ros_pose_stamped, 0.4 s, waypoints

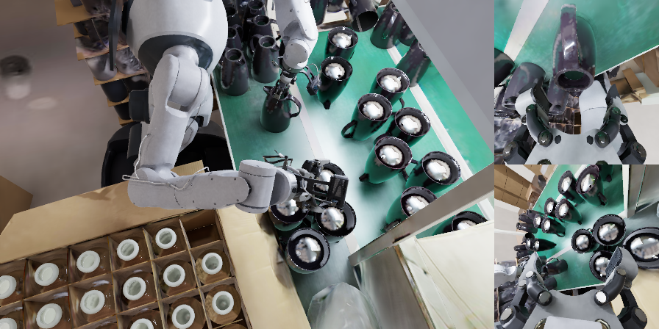R 358 -517 390, 79 21 -58, -21 -79 -57, 121. L 319 -53 205, -16 7 -99, -49 -87 2, 103. Camera 129 -823 1147, 4 45 -89, 100 -8 0
right_pose: {position: {x: 0.3581, y: -0.5165, z: 0.3899}, orientation: {x: -0.859, y: 0.228, z: -0.397, w: 0.228}}
right_gripper: {position: 0.1206}
left_pose: {position: {x: 0.3195, y: -0.0535, z: 0.2047}, orientation: {x: -0.964, y: 0.251, z: 0.084, w: 0.014}}
left_gripper: {position: 0.1027}

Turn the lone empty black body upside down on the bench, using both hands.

right_pose: {position: {x: 0.3581, y: -0.5165, z: 0.3899}, orientation: {x: -0.859, y: 0.228, z: -0.397, w: 0.227}}
left_pose: {position: {x: 0.3175, y: -0.0489, z: 0.1654}, orientation: {x: -0.964, y: 0.251, z: 0.081, w: 0.019}}
left_gripper: {position: 0.1034}
